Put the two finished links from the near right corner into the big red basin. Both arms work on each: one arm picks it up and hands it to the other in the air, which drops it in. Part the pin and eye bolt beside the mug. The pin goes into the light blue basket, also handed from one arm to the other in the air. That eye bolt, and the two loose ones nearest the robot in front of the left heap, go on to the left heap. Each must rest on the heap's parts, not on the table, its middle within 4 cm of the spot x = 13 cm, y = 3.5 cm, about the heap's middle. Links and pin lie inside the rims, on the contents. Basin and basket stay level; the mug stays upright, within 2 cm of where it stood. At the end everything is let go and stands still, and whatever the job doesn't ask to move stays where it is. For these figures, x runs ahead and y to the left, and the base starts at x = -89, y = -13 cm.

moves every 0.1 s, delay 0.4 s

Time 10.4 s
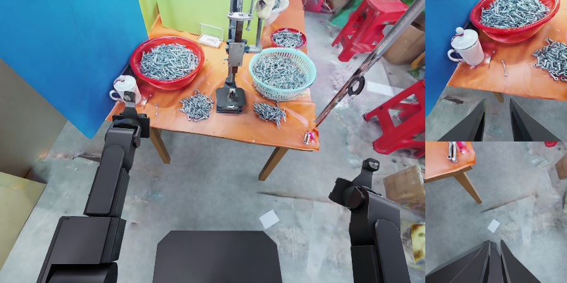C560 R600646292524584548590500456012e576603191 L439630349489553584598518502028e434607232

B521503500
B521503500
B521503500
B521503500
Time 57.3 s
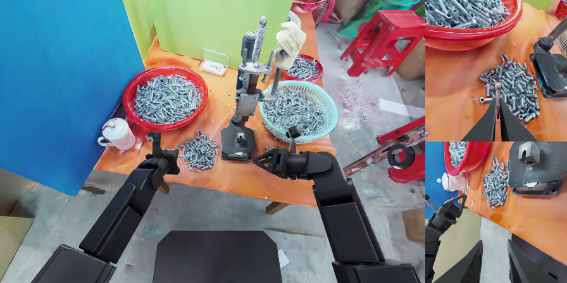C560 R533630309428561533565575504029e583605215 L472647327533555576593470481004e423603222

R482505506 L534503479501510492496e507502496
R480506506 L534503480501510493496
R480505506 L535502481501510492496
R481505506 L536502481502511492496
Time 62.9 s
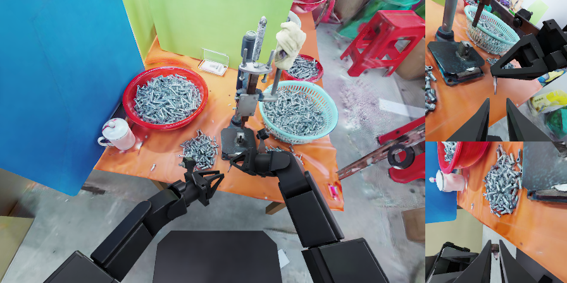C560 R517641314427560531565576504009e575607224 L508640303580525555559449437020e422602221

R538494502502503491492 L476504504495498509500
R547493502503503489492 L469504507495498511500
R537496501502502492492 L476503505497499507500
R533497502501502493492 L477501506497499507500
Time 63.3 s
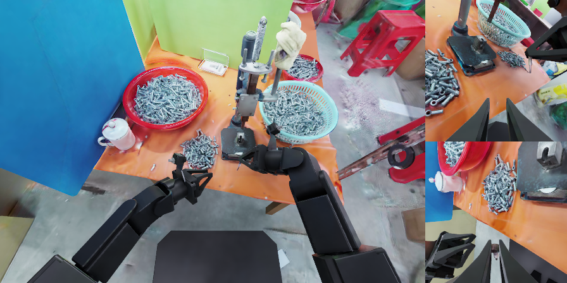C560 R523632312432565534571570506009e579606221 L499640304576537554565453441020e416600220

R538498504502502492492 L474504507495499510500
R548497506503502489492 L469502510495498511500
R538498504502502491492 L476499511498498507500
R534496505502502493492 L478496514499499507500
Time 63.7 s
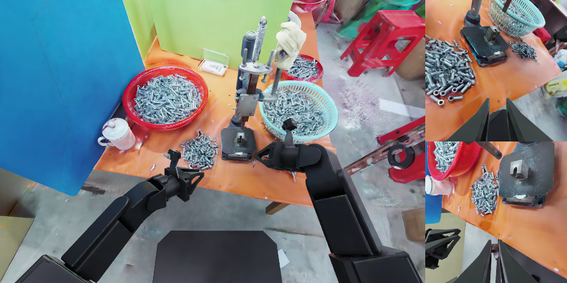C560 R535630313440571537578562507009e585604220 L492642305570549551571457444020e413598220

R537495506502502492492 L474500513496499510500
R548495508502503489492 L468499515497499512500
R537496506502502492492 L476497513499499508500
R532496509503502492492 L476498512498499508500
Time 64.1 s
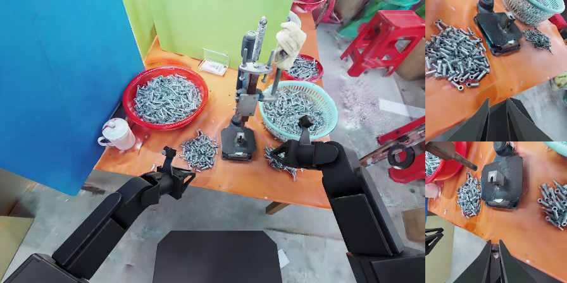C560 R546629315448575540584554506009e591602220 L485644305564560548576461448020e411597221

R536497513503502490492e522488508 L473501512496499510500
R545496518503503488492e527486512 L468499515497498512500
R535496515502502491492 L476498513499499509500e494496507
R523502521501502492492 L478498511499499508500
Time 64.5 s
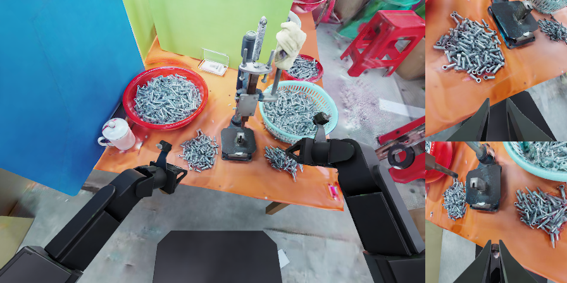C560 R558628316456579542589546505009e597599220 L478645308556570544580467451020e408595224

R520506530501502491492 L473500512496498510500
R521505539502502490492 L470500515496498511500
R517504525501502493492 L475498515499499508500
R513507523500502493492 L475502510497499509500
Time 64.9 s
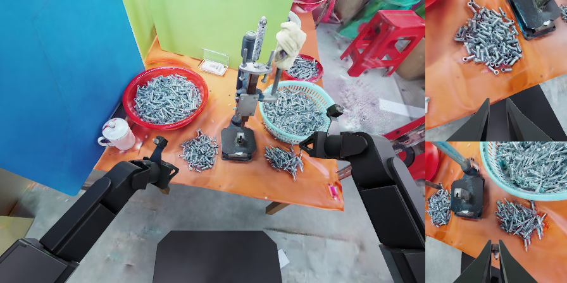C560 R569626321468582547594534505009e604596224 L470647310545580539585475453020e406594227

R513508530501502491492 L470506508495499511500
R511507540501502491492 L467505512495499512500
R508505528500502494492 L473503510497498510500
R504511524499502496492 L475507510497498509500
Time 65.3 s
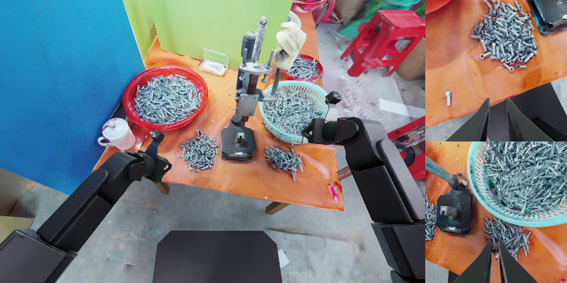C560 R574627332478583551597524504009e604595234 L464646313536586535587482455020e405593230

R504514529500502494492 L472512508494499511500
R505514537500502493492 L466513512494498513500
R503507528500501495492 L472507512497498509500
R503517522499501497492 L481519509498499505500
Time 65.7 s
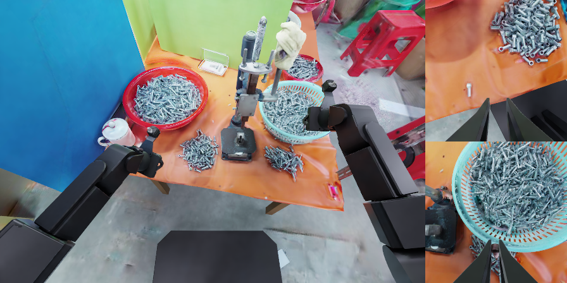C560 R578627344488583554599512502008e604594244 L457648315525592531590490457020e403592235

R504527523499501497492 L484531508498499504500
R503532525498502497492 L485537508497498504500
R502521519498502498492 L491527507497498503500
R502521511497501499493 L495514504498499502500
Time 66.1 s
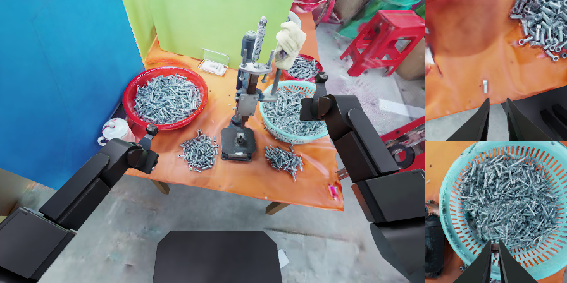C560 R579630356496582556600504501008e600593254 L450651318515595526590498457020e403591239

R503522509 L494504504
R503522508 L494501503
R501518507 L494500503
R501514506 L494500503
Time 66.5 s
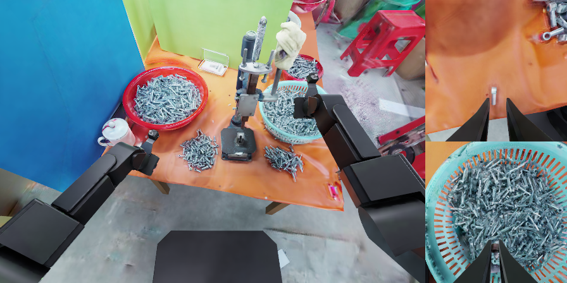C560 R580637364500582557600501499008e597592261 L447662320511596524591500458020e405592243

R501512505 L494501503
R500511504 L495500503
R500510504 L496500502
R500509504 L497500501
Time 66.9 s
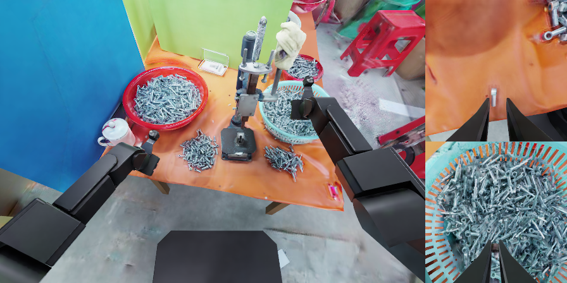C560 R580644367500583556600500499008e595591265 L447662320511597524591500458020e406592243

R501509505
R501507503
R500505501
R499503501
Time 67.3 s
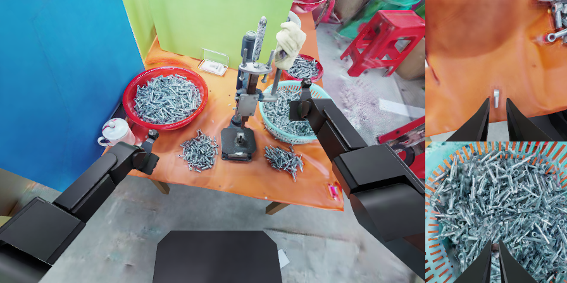C560 R581647369501583556600500499008e594590267 L446662321510597524591501458020e406592243

R499502501
hold
hold
hold
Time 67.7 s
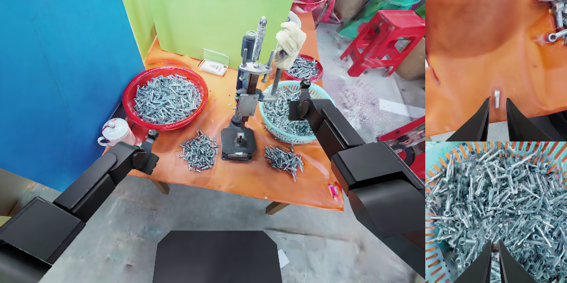C560 R581649370501583556600500499008e593590269 L446662321510597524591501459020e406592244

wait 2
R500500500500500500514 L499505499
R500500500500500500513 L499509498
R500500500500500500511 L499511497
L502507497
L503506498
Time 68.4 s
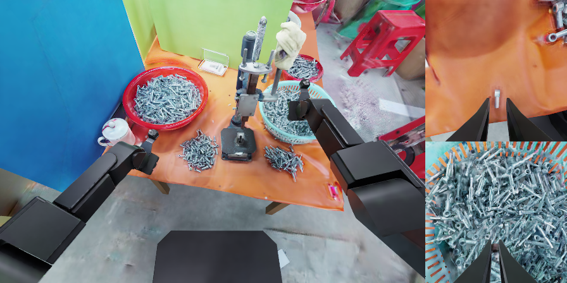C560 R581649370501583555600500499009e593589269 L446663321510596524591501458020e406592244

L504507499
L504508498
L506506499
L506508497
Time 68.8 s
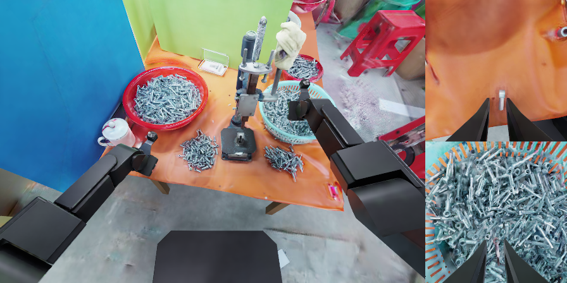C560 R581649370501583555600500499020e593589269 L444665321509597524591502459020e406592244

L506509496
L506509494
L506509493
L506509493
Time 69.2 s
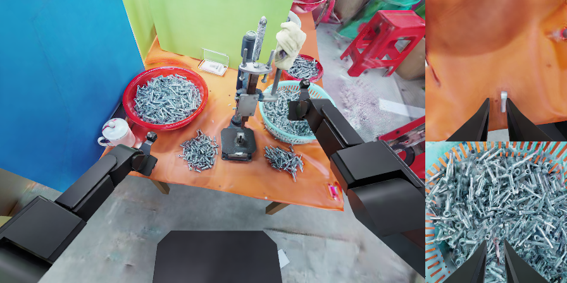C560 R581649370501583555600500499020e593589269 L444666321509596525591502459020e406592244

L506509493
L506509492
L507509492
L507509492
L507509492
L506500496
L505491499
L508492500
L512493503
L511495502
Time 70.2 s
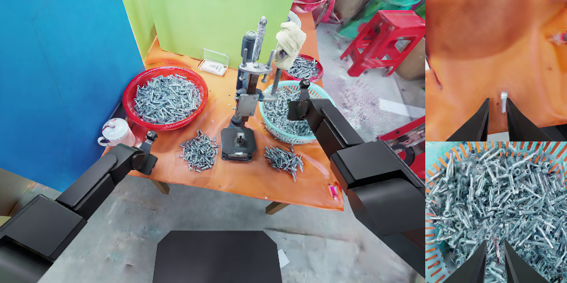C560 R581649370501583555600500499020e593589269 L443666322509596525591502458020e406592245

L508496501
L509496501
L508497501
L508497501
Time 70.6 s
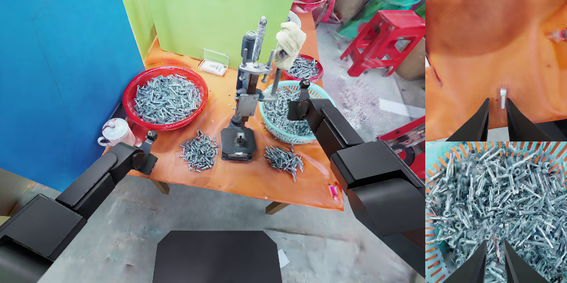C560 R581649370501583555600500499020e593589269 L443665321508597523591502458020e406591245

L508497501
L507498501
L506499500
L504500499
L503500499
hold
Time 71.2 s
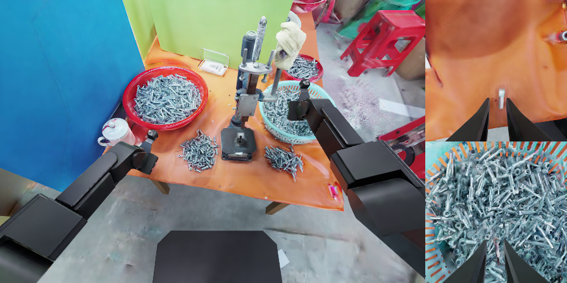C560 R581649370501583555600500499020e593589269 L444665322508597524591502458020e406592245

hold
hold
L500503498
L500506498
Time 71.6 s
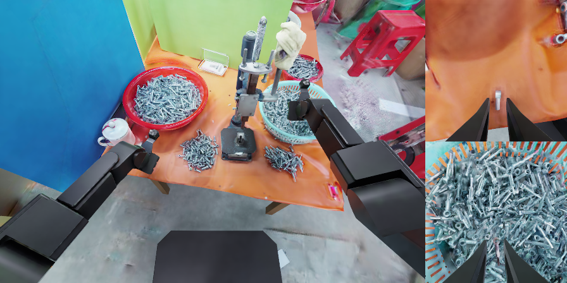C560 R581649370501583555600500499020e593589269 L446664322509597524591502458020e406592245

L499508498
L498511497
L496512496
L497511496
L497509497
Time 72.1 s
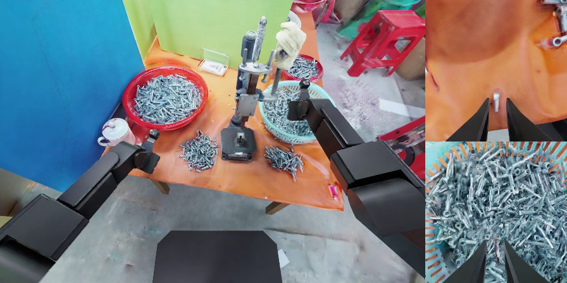C560 R581649370501583555600500499020e593589269 L446664323510596525591501458020e407592245

L497509498
L496507498
L496505499
L497503500
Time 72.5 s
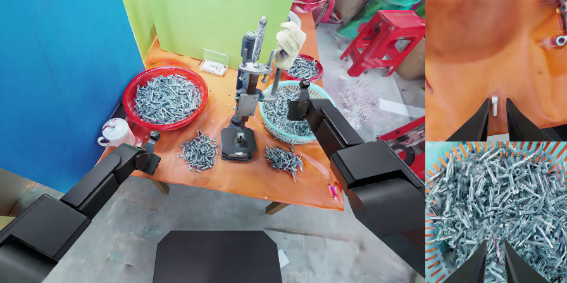C560 R581649370501583555600500499020e593589269 L447667322511596525591501459020e407592245

L497503500
L496503500
L496503500
L497503500
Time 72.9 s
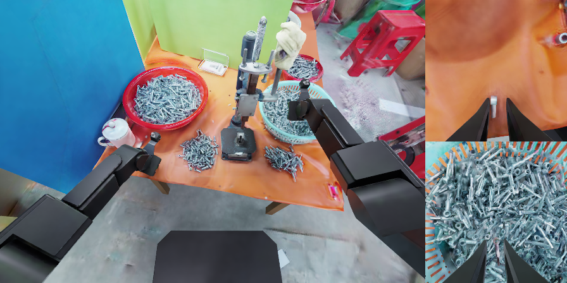C560 R581649370501583555600500499020e593589269 L447668322511596524591500459020e408593245

L497503500
L497503499
L498502500499500501489
L500500501499500501489
L500500501499500501484
L500500500500500500492
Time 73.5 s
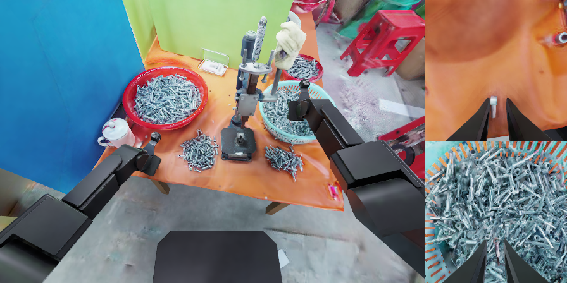C560 R581649370501583555600500499020e593589269 L447668322511596524591500458020e408593245

L500500501500500500495
L500500500500500500495
L500500501500500500495
R500481494501500500500 L502480501501498500495
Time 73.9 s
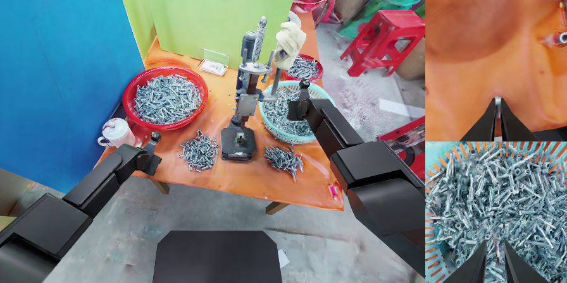C560 R581649370501583555600500499020e593589269 L447668322510597523591500458006e408593246

R500462488503500500500 L504459502502496500495
R501451486508499500500 L520460509505496498495
R512460479506500499500 L528476511504494498495
R515470479504501499500 L529491506501494499495
R511476475505501499500 L538493510502495497495
R508480469505501500500 L535493515503495499495
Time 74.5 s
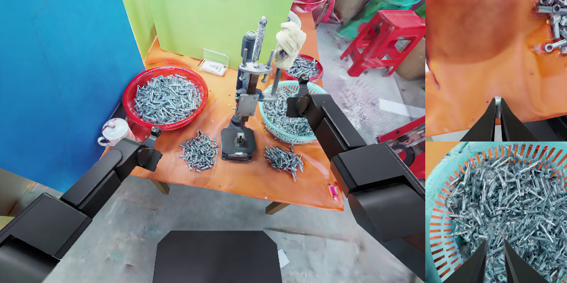C560 R576641368499583556600501500020e594591266 L449659324508597525592502462006e409593246

R509486465503500499500 L535494516503495499495
R512489465503501499500 L535496515502494499495
R511487467504501499500 L531500512501494500495
R510490467503501498500 L530500511501495500495
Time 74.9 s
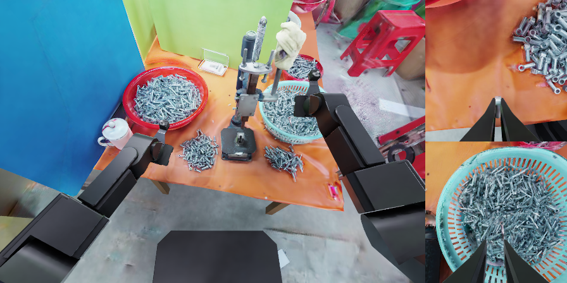C560 R577631360499580560600501500020e598593256 L459656326507596527596502471005e416597247

R510493477 L520500508500497500495
R510491482502500499500 L512504505500498500495
R511491483503501499500 L506508505500497500495
R512494481 L508509504
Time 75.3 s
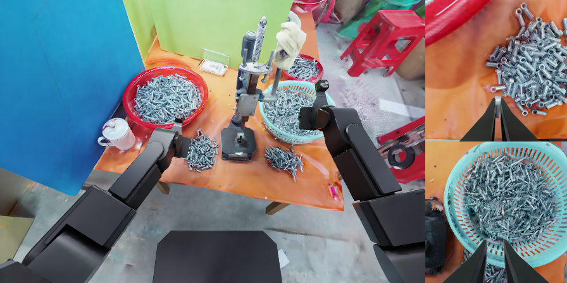C560 R577629347499578562600502500020e601595244 L473654332505595531598502480006e428601252

R509497483 L508507504500498500495
R510494488 L505504504
R511494489 L504504503
R510495489 L503504503500499501495
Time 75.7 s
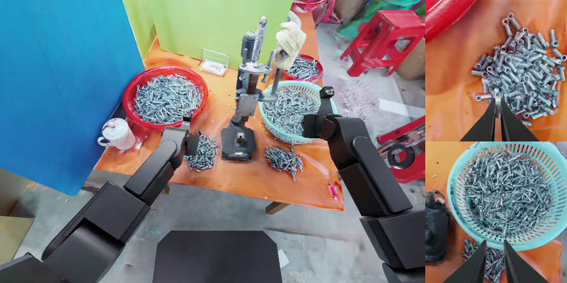C560 R577627341499577564600501500020e603596237 L478656334504595532598501483006e433602254

R510496488501501498500 L503504504501498501495
R510496488 L505503504
R511496490 L504502502
R511496494 L501501502
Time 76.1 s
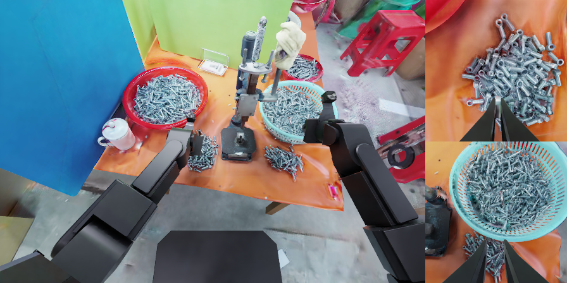C560 R577627337498577564600502500020e603596233 L481658335504595532599501485006e437602255

R511495497 L498500502
R511496497 L498499502
R511497497 L498499502
R508498497 L499499502
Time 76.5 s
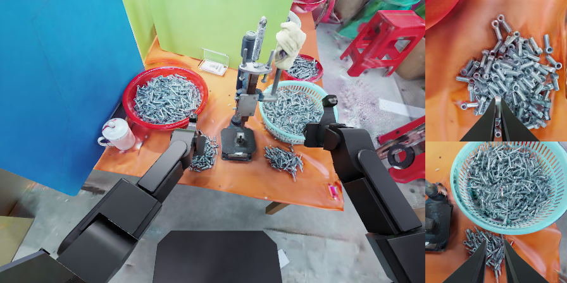C560 R577627334498576564600502500020e604596230 L483659335504595532599501486006e439602256

R503500498 L498499502
hold
hold
L499501500500500500514
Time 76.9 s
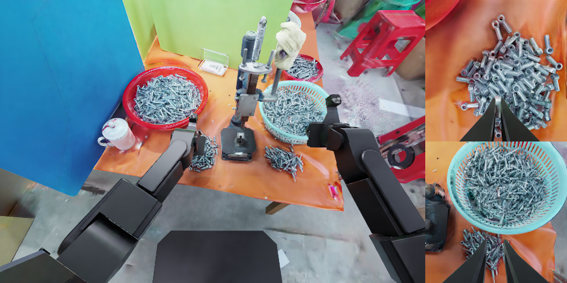C560 R579626333500576565600501500020e605596229 L483659335503595532599501486006e439602256

L499501500500500500513
L499500500500499500511
hold
hold
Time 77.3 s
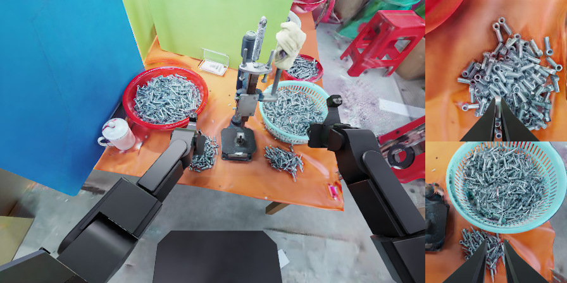C560 R579626333500576565600500499020e605595229 L483659336503594533599501486006e439602256

hold
L501483492498494500500
L503466485497489500500
L509467476500489496500
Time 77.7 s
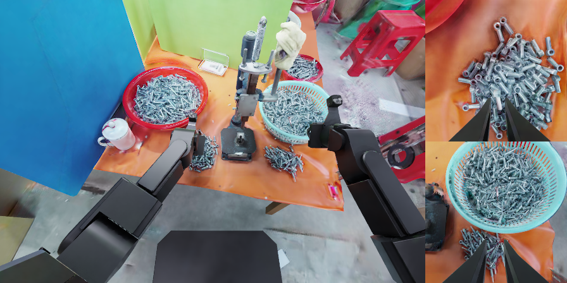C560 R579626333500576565600500499020e605595229 L483659336503594533599502486017e439602256

L508483463499489495500
L501499461497492497500
L499508465497493498500
L497510472499492499500
L499515470498493498500
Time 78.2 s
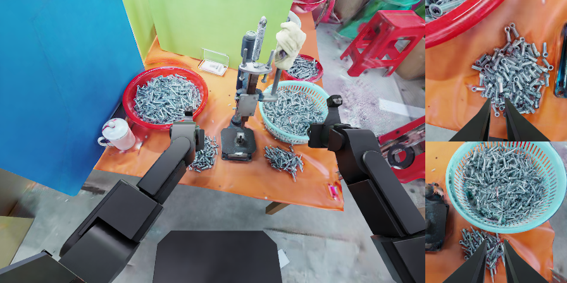C560 R579626333500576565600500499020e605595229 L482649334497595531600503499017e440603255

L501518479497496498500
L502517492
L501516497
L501517495
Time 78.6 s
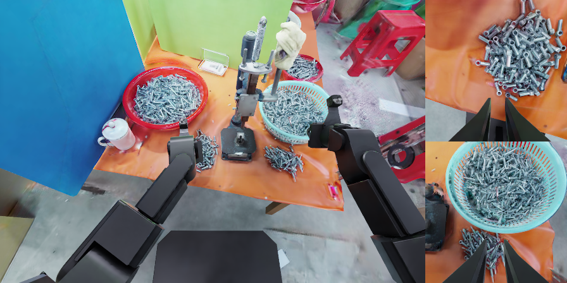C560 R579626333500576565600500499020e605595229 L480651320494596528599502512017e441606245

L500514496
L501513496
L502511496
L502511497
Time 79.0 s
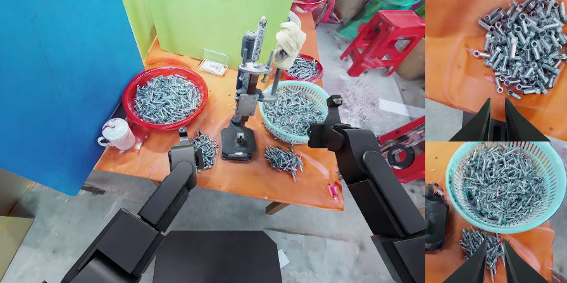C560 R579626333500576565600500499020e605595229 L480656318494596527599502514017e442607241

L502510497
L501508497
L501504498
L502502498
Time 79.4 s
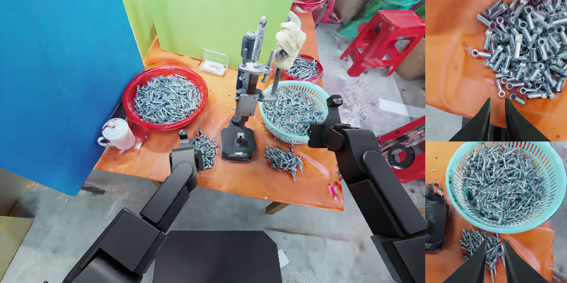C560 R579626333500576565600500499020e605595229 L480660318494596527599502515017e443607241

L502502498
L502501498
L502501498
L502501499
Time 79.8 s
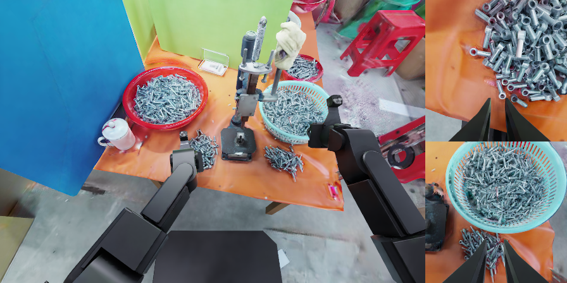C560 R579626333500576565600500499020e605595229 L479662318494596526599502515017e443607241

L501501499
L500501499
hold
hold
hold
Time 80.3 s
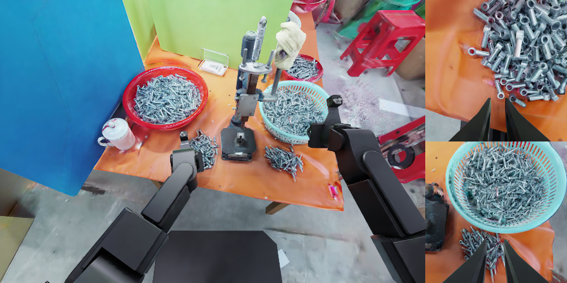C560 R579626333500576565600500499020e605595229 L480662318495596526599501515017e444607241

L501503498
L502506497
L502506496
L502506497
L501507498
L500505498
L500503498
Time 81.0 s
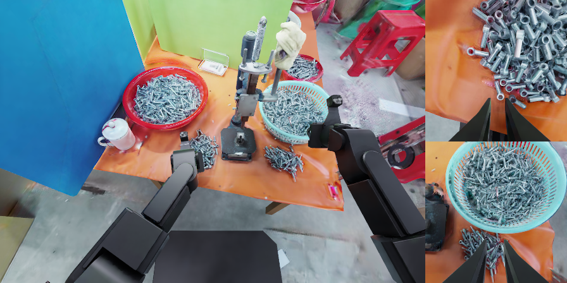C560 R579626333500576565600500499020e605595229 L480663318495596526599501515017e444607241

hold
hold
hold
hold
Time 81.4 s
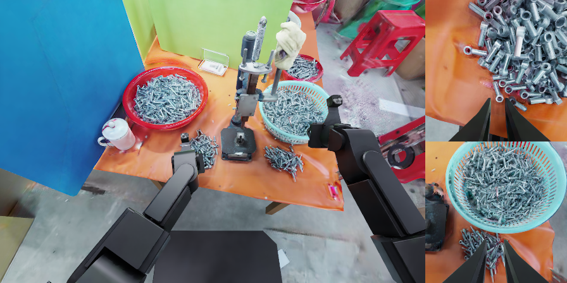C560 R579626333500576565600500499020e605595229 L480665318495596526599501515017e445607241

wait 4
L500501498
L501501497
L501504497
L501508497
L500509496
L499507496
L500506497
L500506497
L500505497
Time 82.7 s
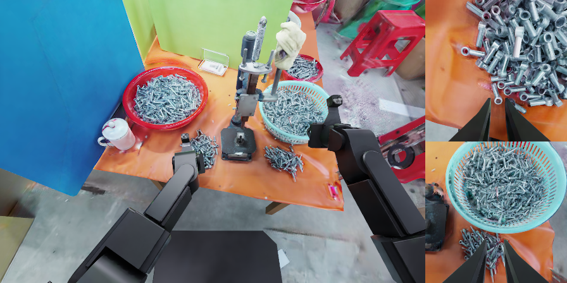C560 R579626333500576565600500499020e605595229 L481666318495596527599501515017e445607241

L499503498
L499502498
L499502498
L499502498
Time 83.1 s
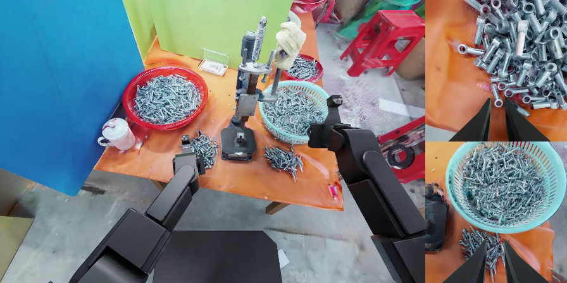C560 R579626333500576565600500499020e605595229 L481668318495596526599501515017e445607241

L500502498
L499502498
L499502498
L500501499500500500492
L500500501500500500492
L499500500499499500486
L499500500500499500490
L500500501500500500492
L500500500500500500492
L500500500500500500492
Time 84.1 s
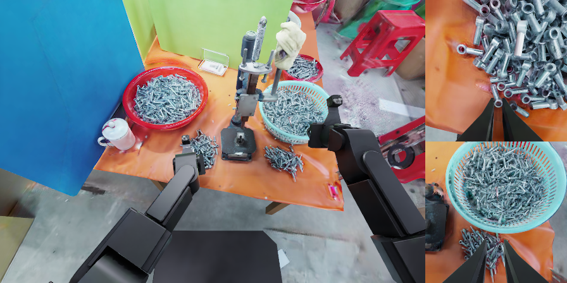C560 R579626333500576565600500499020e605595229 L481668318495596527599501515010e446607241

L501479504500503500492
L502457507501505501492
L505457527507509501492
L507472538509511500492
L505482540507510501492
L501490529504508502492
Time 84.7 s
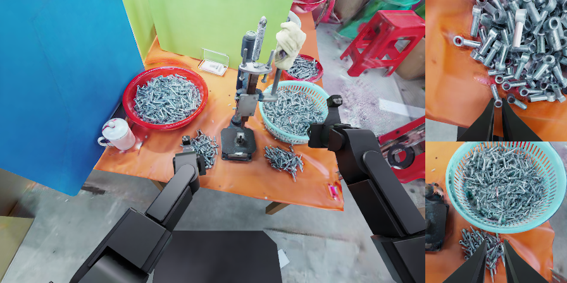C560 R579626333500576565600500499020e605595229 L482665316496598522599500514009e445607242

L498500520502506503492
L497505517502505503492
L497505516502504502492
L498503514502503502492
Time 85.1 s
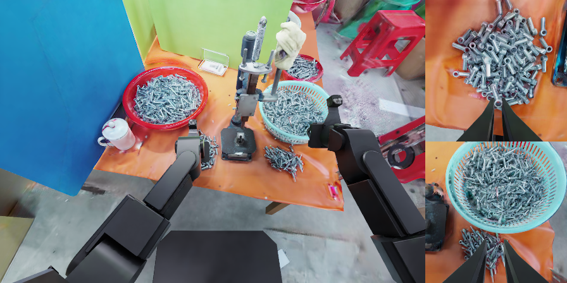C560 R579626333500576565600500499020e605595229 L487655326501596529600498501009e444606248

L499501513502503502492
L500500512502503501492
L500499513502503501492
L500499513502503501492
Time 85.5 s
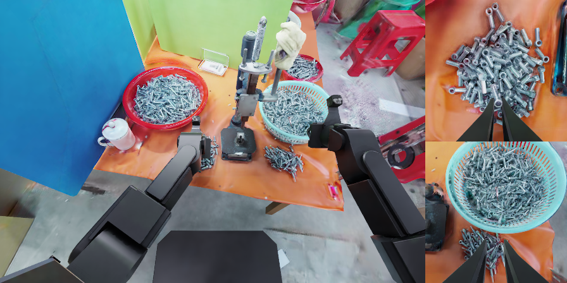C560 R579626333500576565600500499020e605595229 L487658331502595531600500495009e444604253

L501499513502502501492
L500497510
L502496507
L503494506
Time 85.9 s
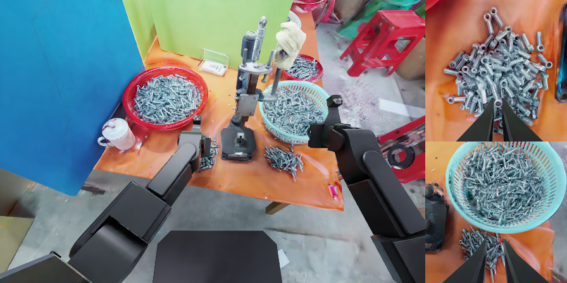C560 R579626333500576565600500499020e605595229 L487660333502595531600500492009e444604255

L503494506
L503494506
L503494506
L502495505
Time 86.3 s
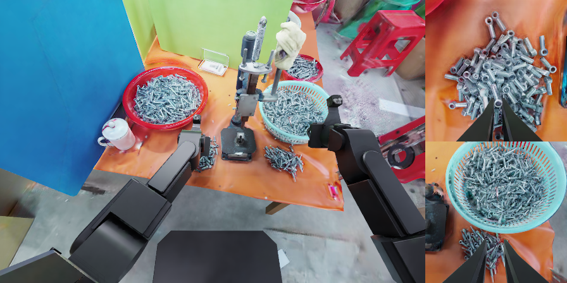C560 R579626333500576565600500499020e605595229 L487661335501595531600501492009e444603256

L501496503
L501498502
L501499501
hold
hold
